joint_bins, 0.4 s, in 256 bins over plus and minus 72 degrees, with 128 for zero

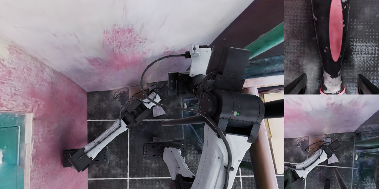R joints -13 78 99 -84 -7 -12, 279 -232 668, 48 2 -88, 2 -100 -1, 98. L joints -54 192 139 -33 2 -66, 287 -207 23, 1 -8 -100, 21 -97 8, 60. Camera 160 -66 1132, 16 -5 -99, -8 -100 3

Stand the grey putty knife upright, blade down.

128 128 128 128 128 128 255 128 131 133 126 128 129 46
